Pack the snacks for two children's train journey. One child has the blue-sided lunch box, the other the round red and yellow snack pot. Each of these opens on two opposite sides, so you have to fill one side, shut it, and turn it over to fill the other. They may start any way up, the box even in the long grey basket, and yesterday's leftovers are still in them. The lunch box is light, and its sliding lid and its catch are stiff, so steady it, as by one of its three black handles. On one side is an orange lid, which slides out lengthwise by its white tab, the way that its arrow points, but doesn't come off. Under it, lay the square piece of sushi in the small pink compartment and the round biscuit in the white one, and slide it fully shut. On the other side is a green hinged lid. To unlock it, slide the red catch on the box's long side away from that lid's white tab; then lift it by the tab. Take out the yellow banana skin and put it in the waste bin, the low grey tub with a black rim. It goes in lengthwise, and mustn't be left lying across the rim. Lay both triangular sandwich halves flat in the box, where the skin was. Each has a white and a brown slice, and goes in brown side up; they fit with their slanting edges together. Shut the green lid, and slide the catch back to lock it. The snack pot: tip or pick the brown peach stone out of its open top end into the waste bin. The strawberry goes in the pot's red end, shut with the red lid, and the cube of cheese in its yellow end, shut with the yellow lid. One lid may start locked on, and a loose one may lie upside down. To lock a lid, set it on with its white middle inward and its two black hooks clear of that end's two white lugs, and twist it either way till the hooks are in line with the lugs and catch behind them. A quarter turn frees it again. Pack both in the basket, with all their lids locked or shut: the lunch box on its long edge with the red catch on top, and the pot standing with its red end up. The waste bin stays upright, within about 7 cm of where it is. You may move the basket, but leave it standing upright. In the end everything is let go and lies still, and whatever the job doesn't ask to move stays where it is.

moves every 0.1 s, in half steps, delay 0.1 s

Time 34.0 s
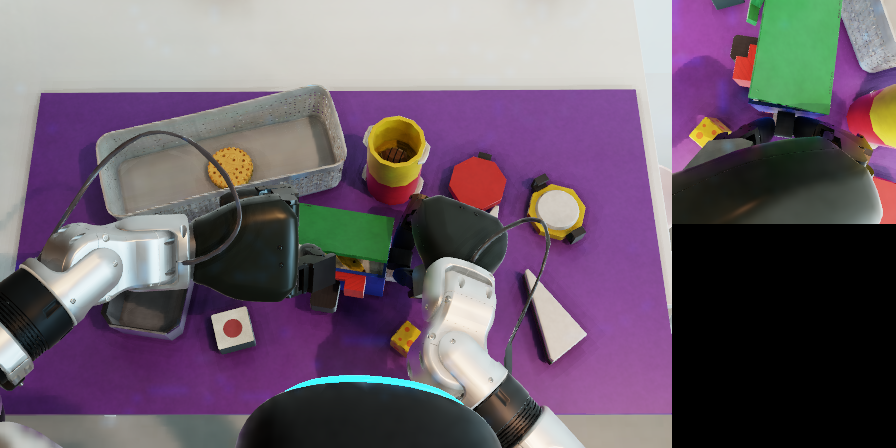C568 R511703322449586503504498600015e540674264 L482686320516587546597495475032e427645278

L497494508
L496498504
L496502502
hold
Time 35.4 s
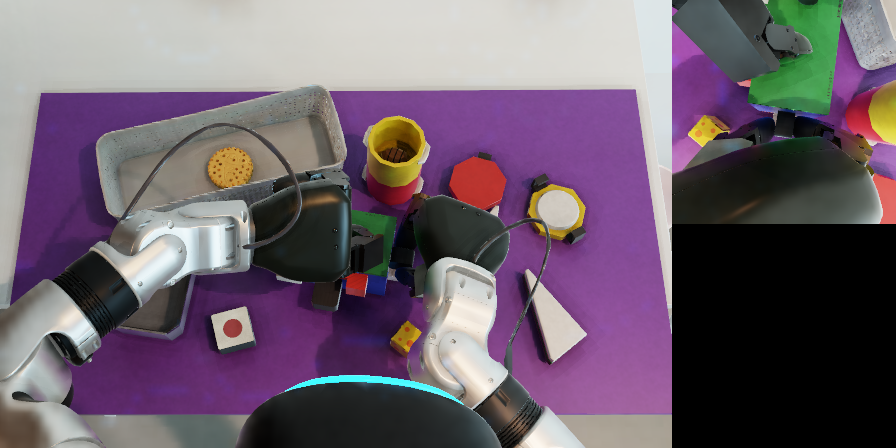C568 R512703323450587505506497600015e540674264 L493692327517585550597495476033e437652284

R492498499 L513544479494508500500
R490498497 L508542473490506505500
R490498497 L506542472488504507500
R490498497 L504542470486504507466
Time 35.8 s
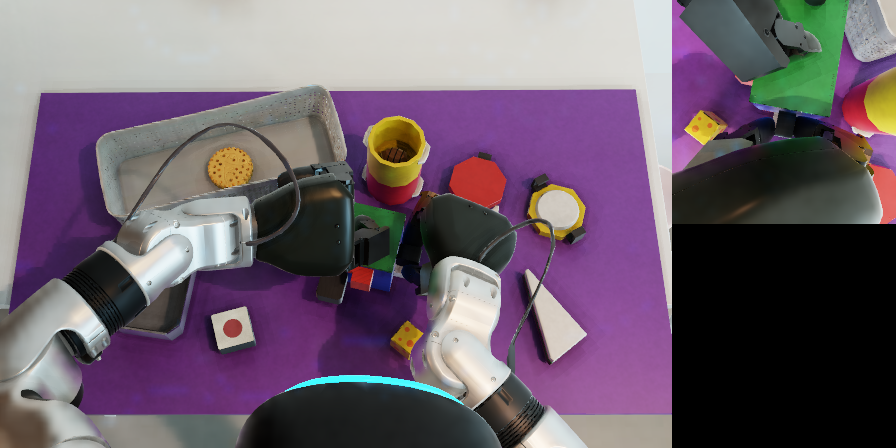C568 R513703323451587506507497600015e540674264 L494692329520582553596493475033e438653285

R490498497 L504542468486504507466
R490498497 L503540458482508507477e506514496
R490498499 L517534451482512503494
R490498499 L522534446480516501500
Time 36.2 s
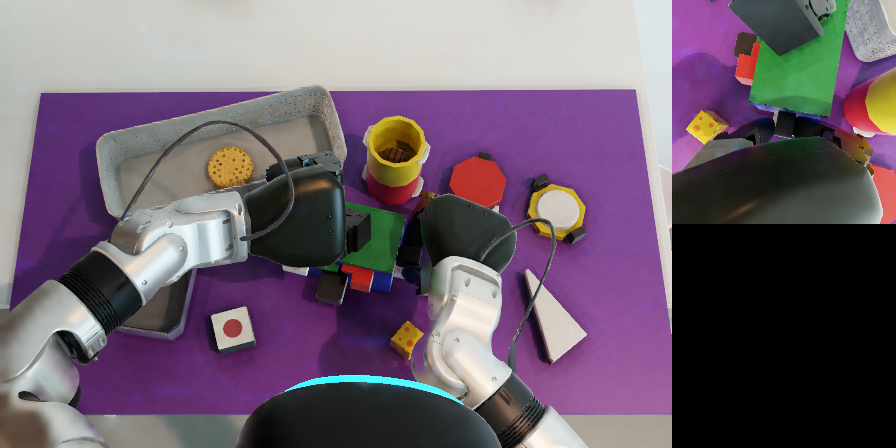C568 R513703323451587505506498600016e540674264 L491692332514581557598497481000e437653284

R492498501 L522534446482516501500
R492498501 L522534448480518499500
R492498501 L522532448480518499500
R494498500 L522534448480516499500
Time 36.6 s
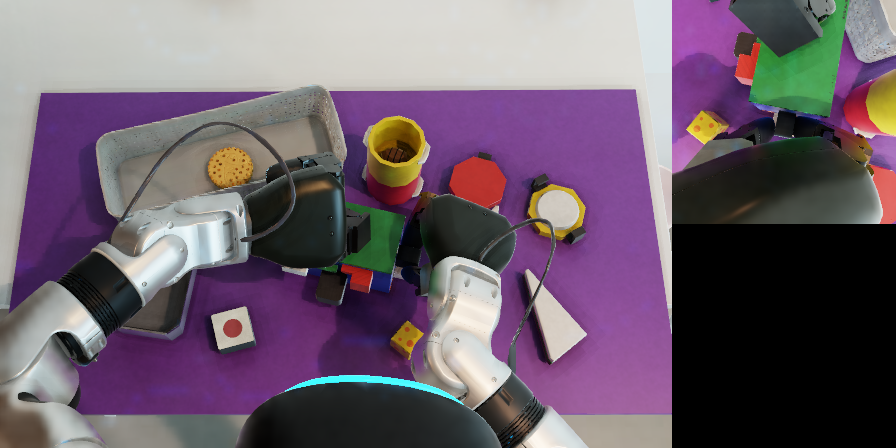C568 R513703323451587505506498600016e540674264 L491692332513581557598497481000e437653284

R494498500 L522522446482516499500
R494498500 L520512444482516499500
R496498500 L522490442480516499500
L528470446482516495500
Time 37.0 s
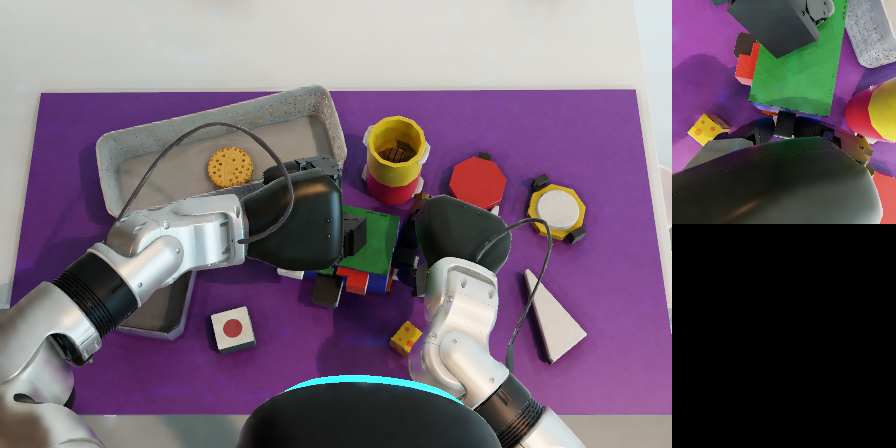C568 R512703322450586503504498600016e540674264 L490692330511583555598500480000e436652284

R510500505 L529448458487514493500
R519500507502508496490 L525428480495510490500
R519500507502508496490 L525422482495510492500
R516500505502506496490 L525424480493510492500
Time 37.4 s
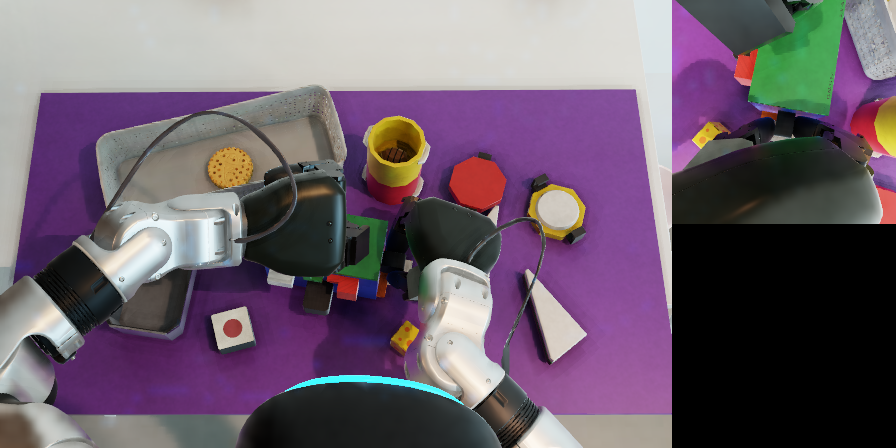C568 R510703322448586502502499600016e539674264 L491683326512586550597499477000e433648284

R512500505 L517414479493502490500
R510500503 L510404477491496491500
R506500504 L486412473489476487500
L468426470485460483500
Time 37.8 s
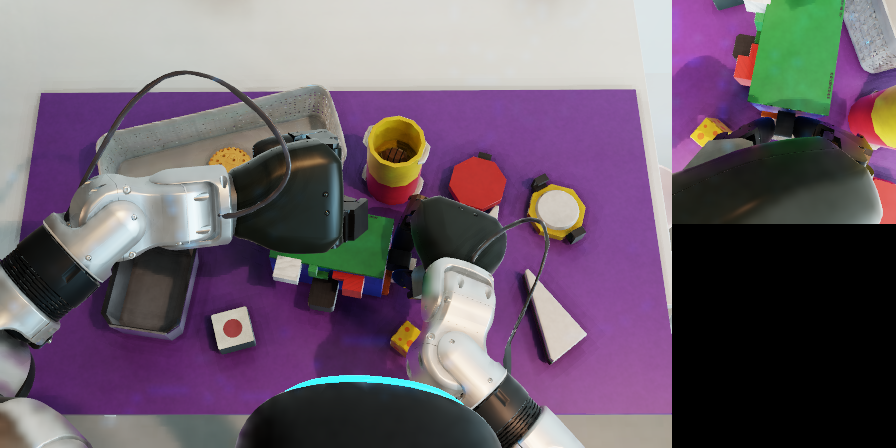C568 R511703322449586503504499600016e540674264 L488669326508587549599499486000e429642282

L448452472483442481500
L442466474485436479500
L434480477487432479500
L429482481491432481500
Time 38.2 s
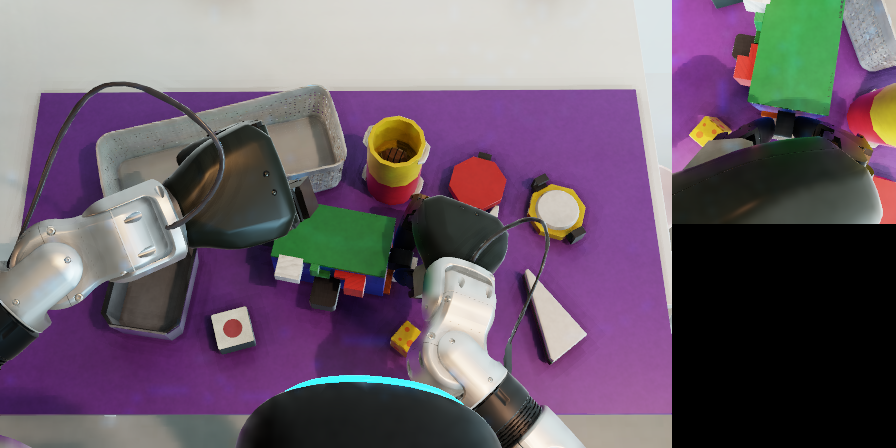C568 R511703322450586503504499600016e540674264 L473664322493591541596494529000e422636271

L429484483491430481500
L427486485491428481500
L433498489490430479500e491476461
L437510492493432480500e494498472
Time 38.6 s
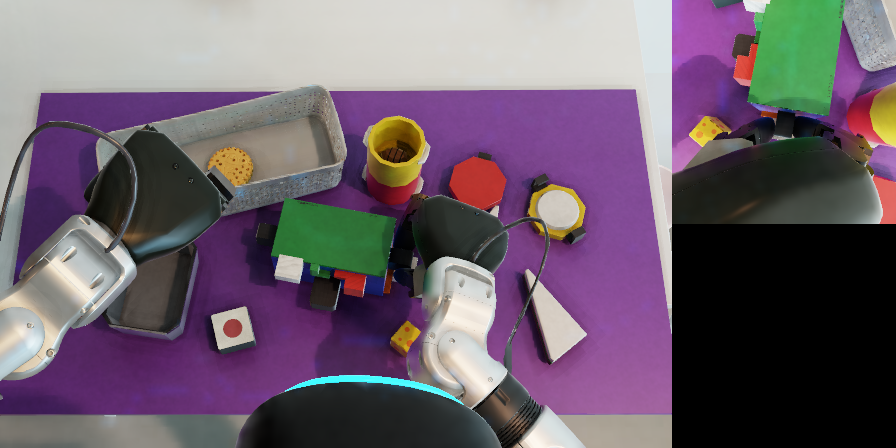C568 R511703322450586503504498600016e540674264 L459664319484594529576493565000e418630262

L452536497497438482500
L460558499497442486500
L474600498495450488500
L482628495491454493500
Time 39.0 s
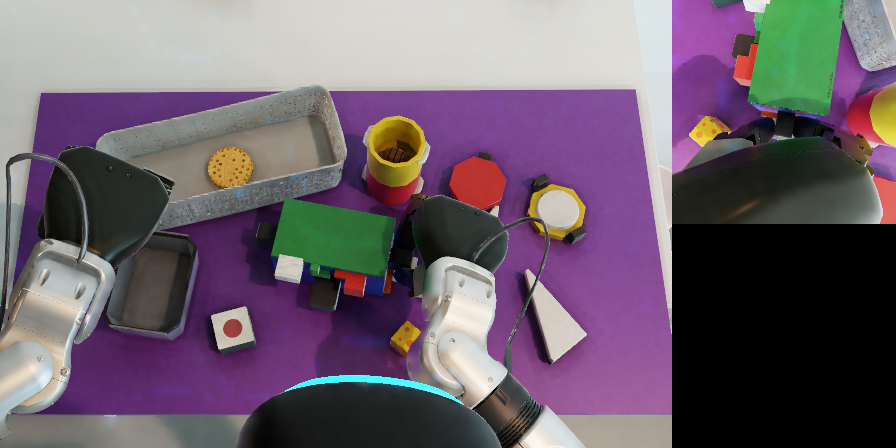C568 R511703322450586503504498600016e540674264 L449674318484597516540492591000e419639260

L488642497492456495500
L490646495492458497500
L496596494496476500500
L500544496500492502500
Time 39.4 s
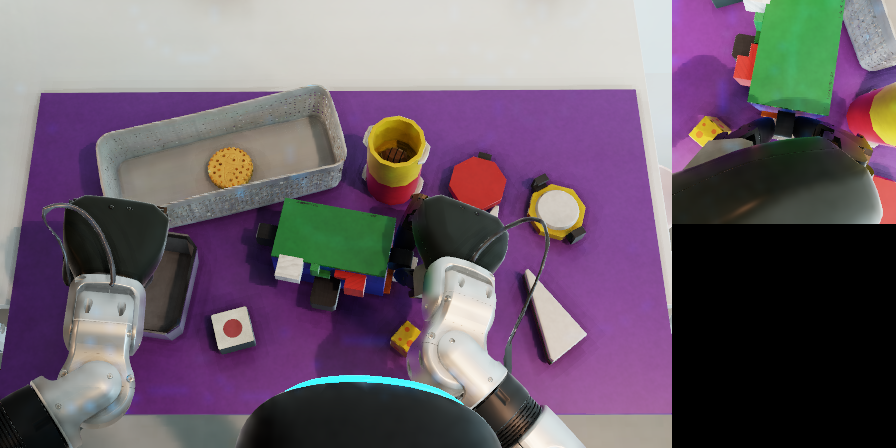C568 R511703322450586503504498600016e540674264 L447697317485599505514497599000e423654262

L506508498
L514504499502506500500
L516504499502508500500
L516504499502508498500
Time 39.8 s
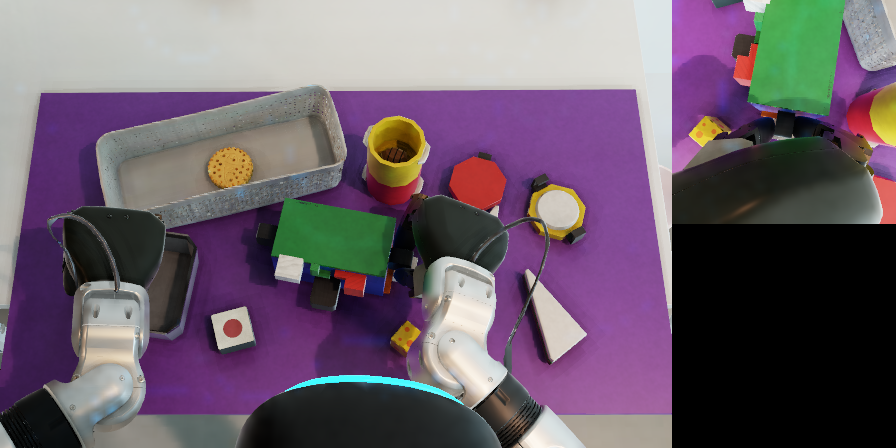C568 R511703322450586503504498600016e540674264 L446698317483598505513497599000e425656262

L514502499502506498500
L510500499
L506500498
hold
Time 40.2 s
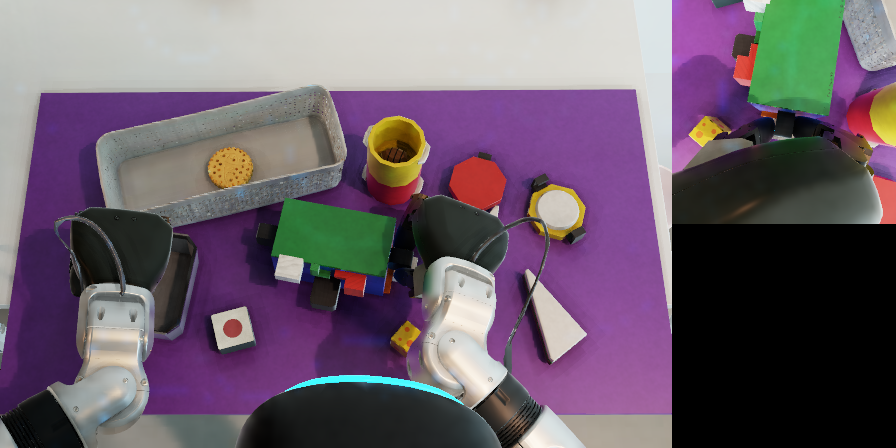C568 R511703322450586503504498600015e540674264 L447698317484598506515496599000e425656262

hold
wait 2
L518482495511526507514
L535462490519552513508
L551464486525570518509
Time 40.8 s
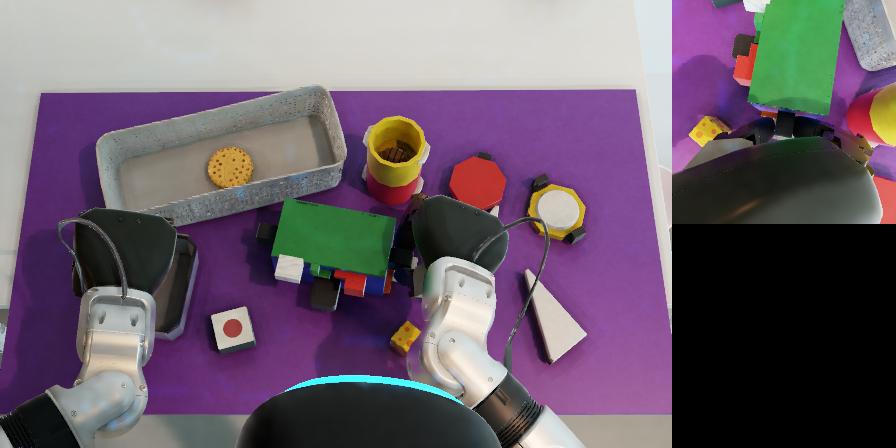C568 R511703322450586503504498600015e540674264 L448696317482598511523493597001e424655261

L559478486525574516507
L561494484525574518512
L557498482525574518511
L557502480525574518515
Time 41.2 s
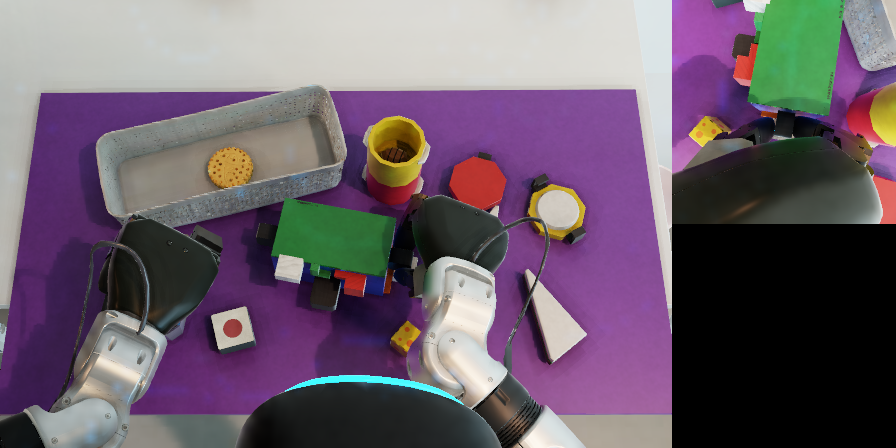C568 R511703322450586503504498600015e540674264 L459691315483591538567482572007e421650259

L553504480523574520513
L553506480523574520516
L551506480524574522513
L551508478524572522516
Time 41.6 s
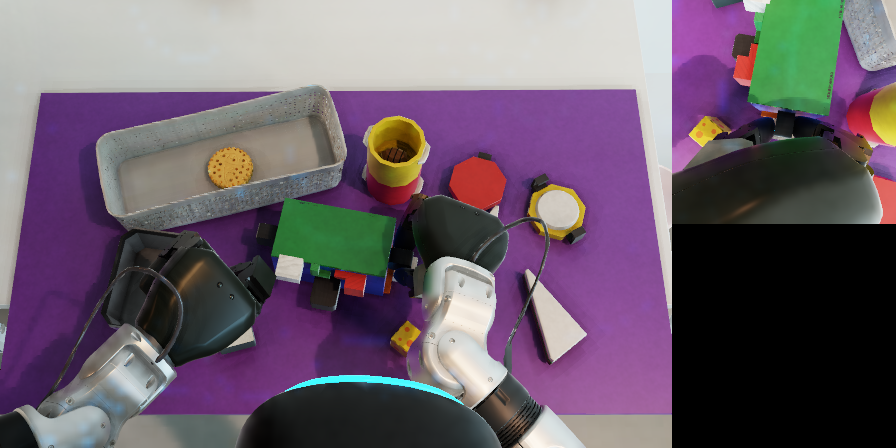C568 R511703322450586503504498600015e540674264 L469691312495581558593482533016e420648261

L549508479524572522514
L552510476523572520517
L558510476521572519514
L539510481511546513511
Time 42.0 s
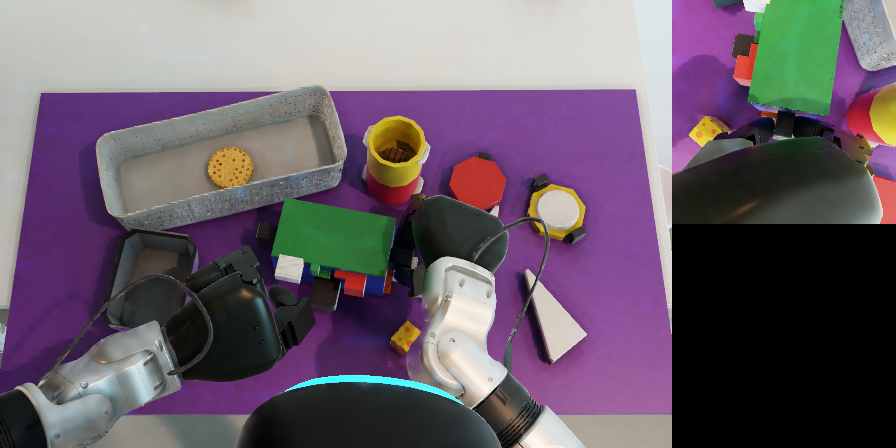C568 R511703322450586503504498600015e540674264 L477691310512572568599491492025e421647264

L515510489503520508508
L500508494498502502507
L498504498498498500506
L500504498498498498506
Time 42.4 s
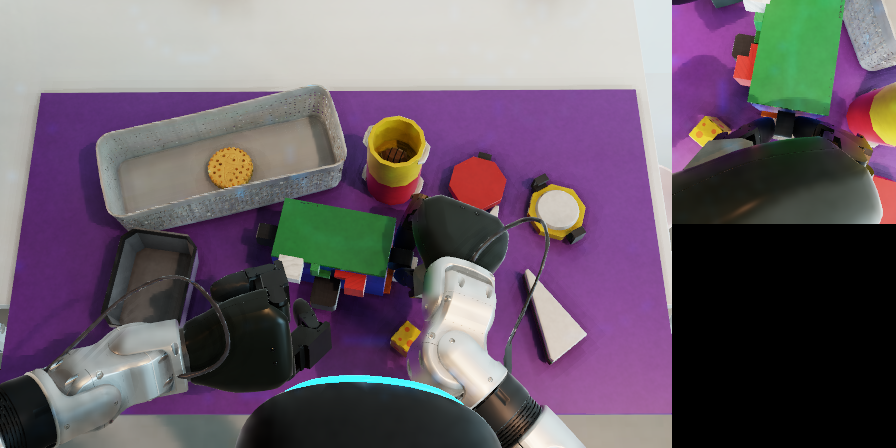C568 R511703322450586503504498600015e540674264 L481692308519570569597496477030e422648266

L500502500498498498506
L498502500498498498505
L498500500498498500505
L498500502498498500505
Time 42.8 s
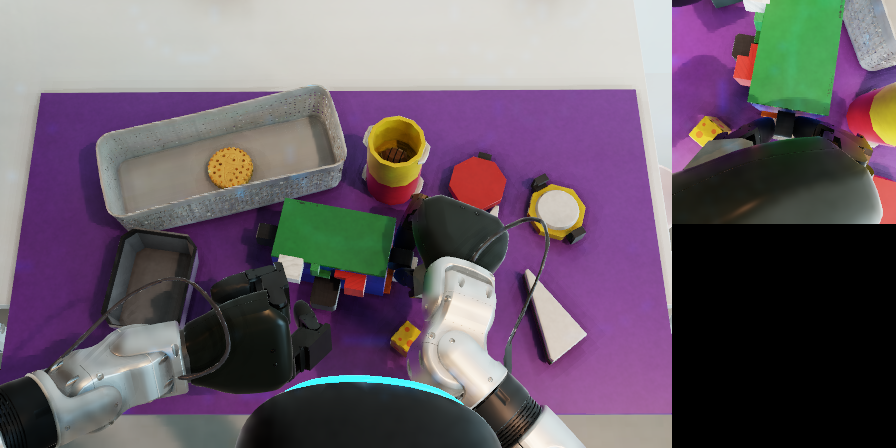C568 R511703322450586503504498600015e540674264 L481692308519570569597496478030e423649266

L506512528498498500505
L514524553500500500505
L509526549500500502505
L500522530498498504505
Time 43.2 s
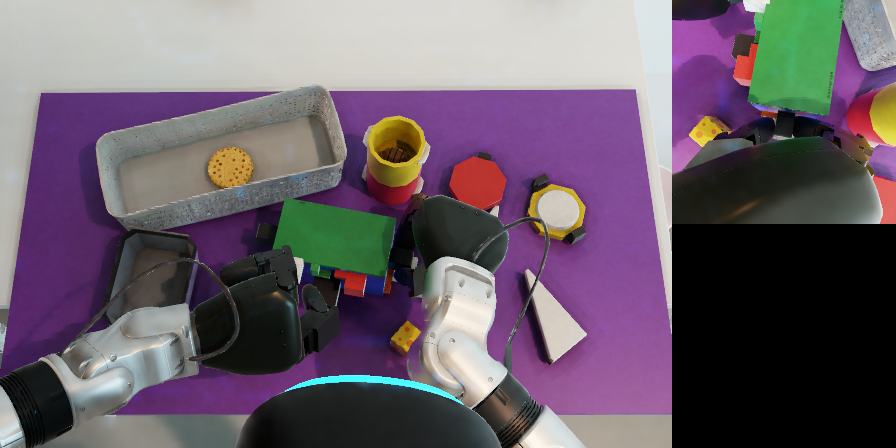C568 R512703323450587504504498600015e540674264 L483694314519569569597495478030e425651269

L497510512498500502505
L500502506498500500505
L500498504500500500495
L502498502500500500495
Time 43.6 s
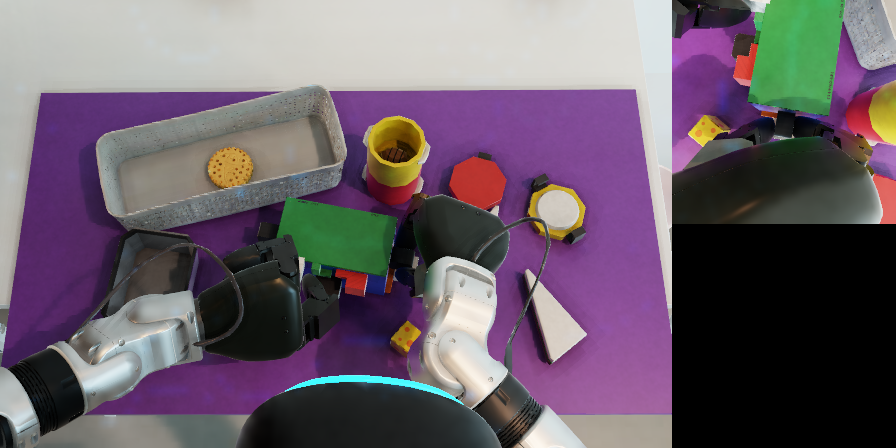C568 R512703323450587504504498600015e540674264 L483696315518571569598496479030e426653270

L502498504502500500495
L502498504502500500495
L500498502500500500495
L500498502500500500495
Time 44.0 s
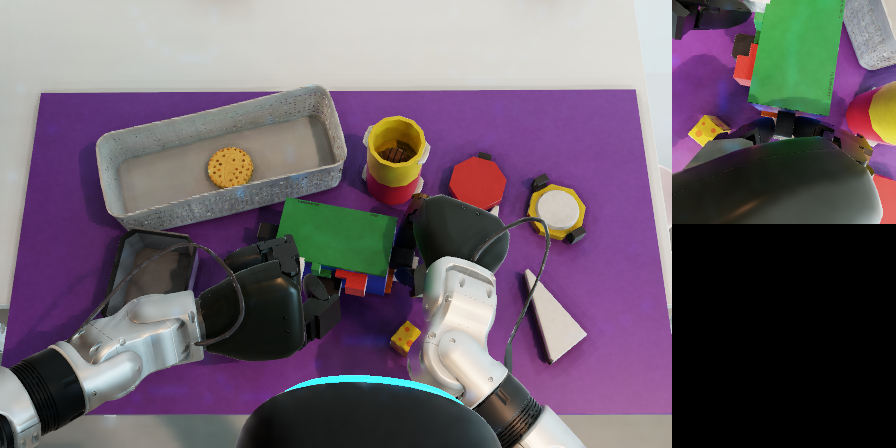C568 R512703323450587504504498600015e540674264 L483696315518570569598496479028e426653270

L500498502500500500495
L500498502500500500495
L500498500500500500495
L500498500500500498495
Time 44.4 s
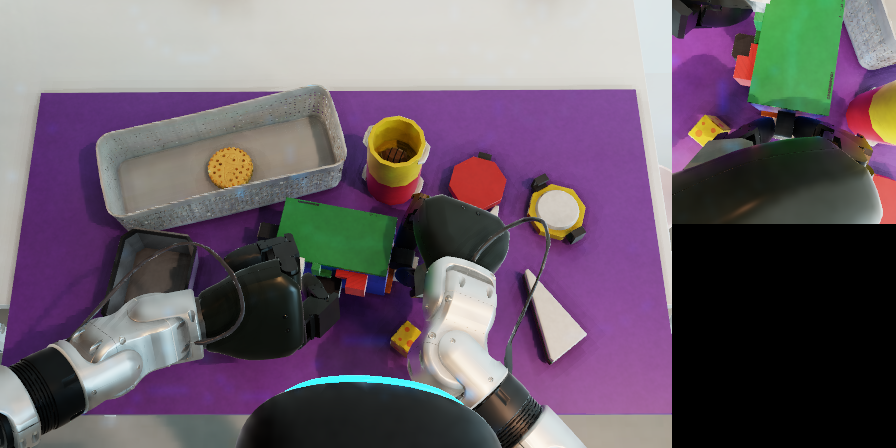C568 R512703323450587504504498600015e540674264 L483696316518570569598496479024e426653270

L500498500500500498495
L500498500500500498495
L500498500500500500495
L500500500500500500507
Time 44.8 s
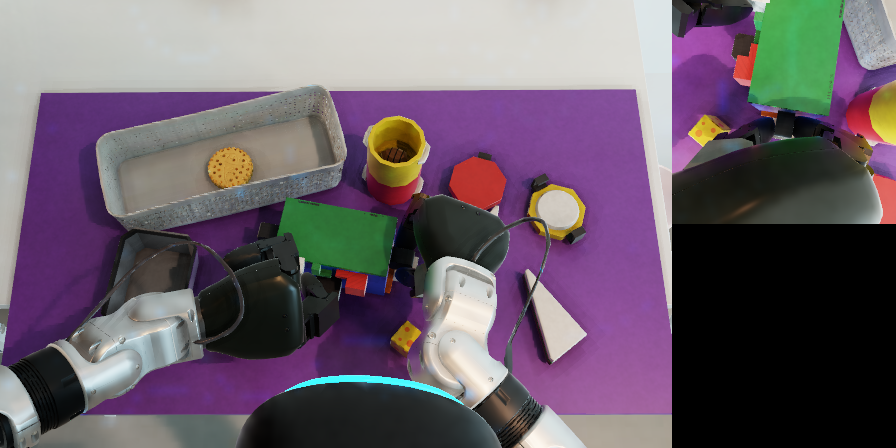C568 R512703323450587504504498600015e540674264 L483696316518571569598496479023e426652271

hold
L502480502494500500500
L502460504486502503500
L505444510480502503500
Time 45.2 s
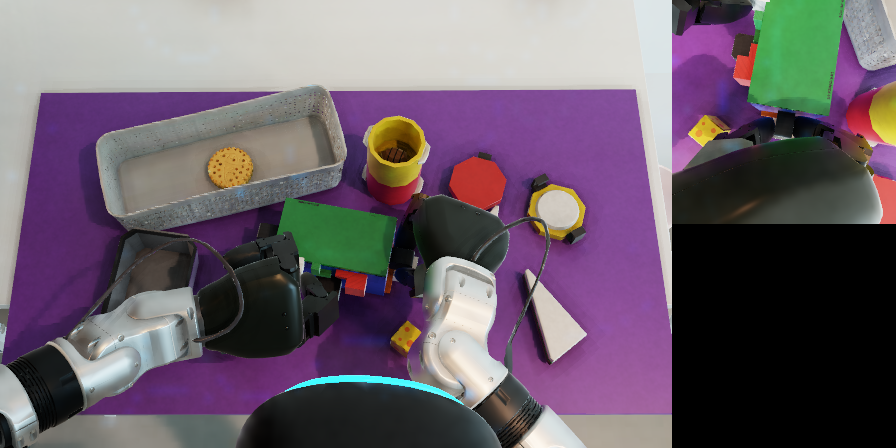C568 R511703323450586503503498600015e540674264 L482694316517574566598497479023e426650272

L507440516480500503500
L508444524480498501500
L508448530480498501500
L511452537478500502500
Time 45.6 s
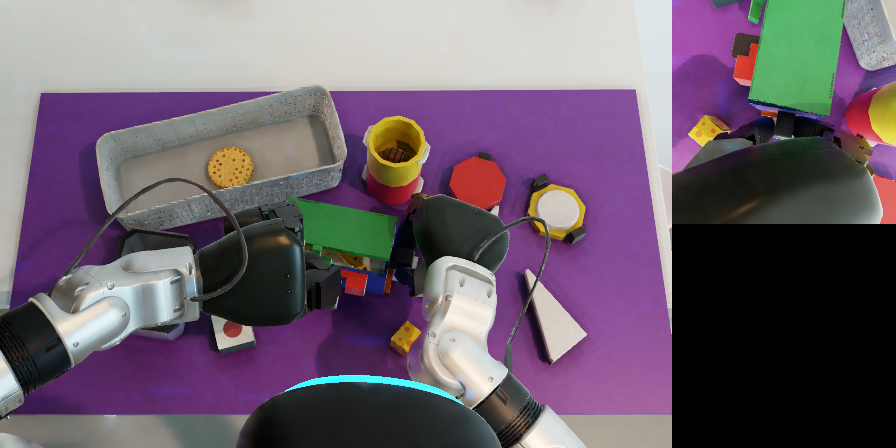C568 R512703323450587504504498600015e540674264 L484684319516581556597496478023e426644276

L509458541478498504500
L509466547478498504500
L508470552478496502500
L508478558478496504500
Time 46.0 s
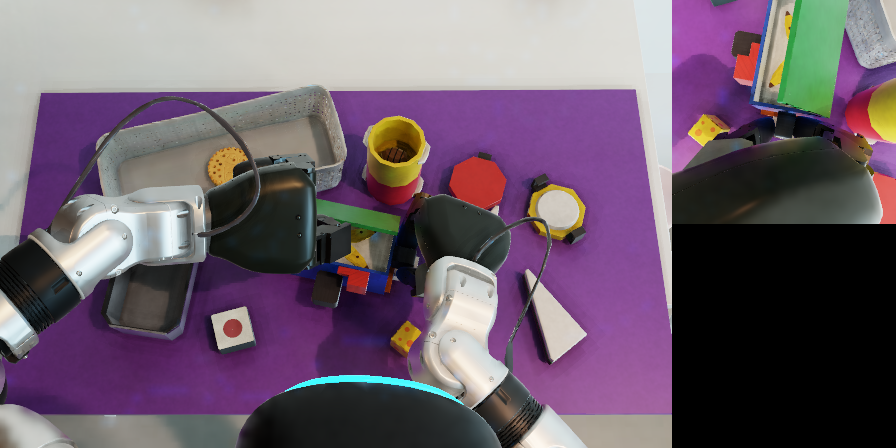C568 R512703323450587504505498600015e540674264 L486677326515588546597496477023e431640284

L506486560476496504500
L506498560476496506500
L504506558476496506500
L502518556476496506500
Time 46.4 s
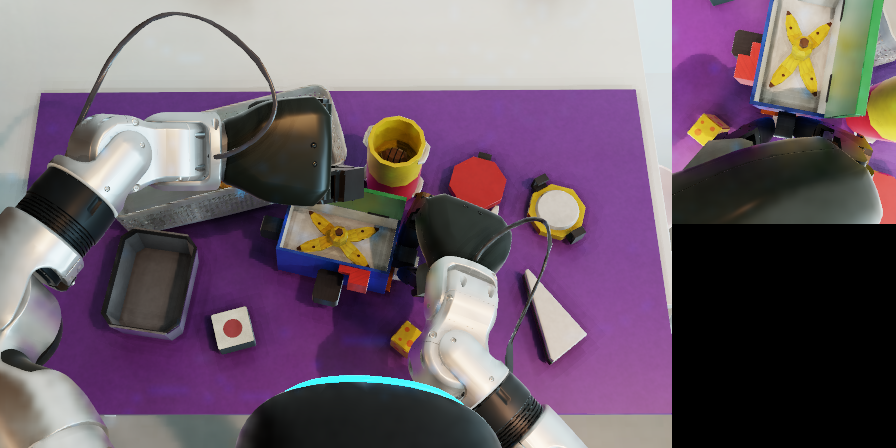C568 R512703323450587504505498600015e540674264 L488675335513592536597495478023e440637292

L498526556476496508500
L493524537482496507500
L483518511489494509500
R496500498 L482510495494498506500e504500500
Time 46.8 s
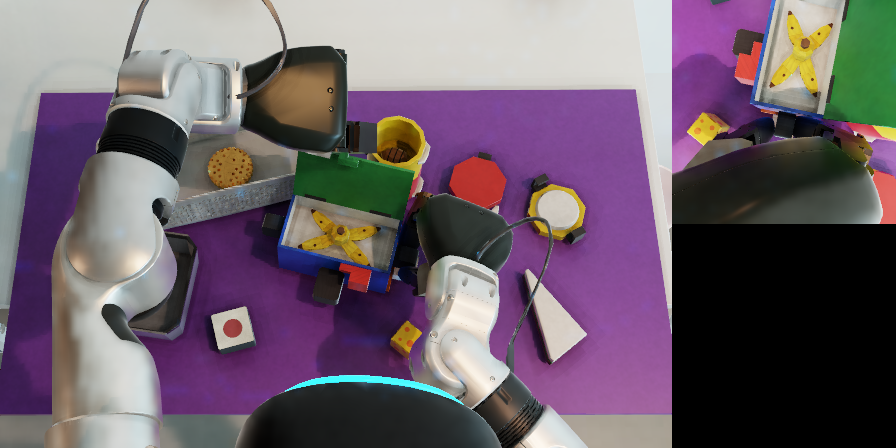C568 R512703323450587504504498600016e540674264 L490677344513596526598492480023e459634300

L490506497498500506500
L496504498
L498504500
L498502498
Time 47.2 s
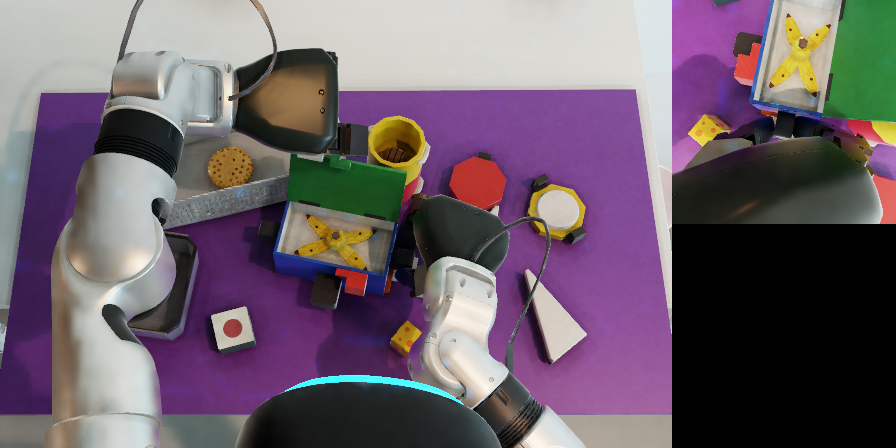C568 R512703322450587503504498600016e540674264 L489678344511596526598494480023e459634300

hold
hold
hold
hold
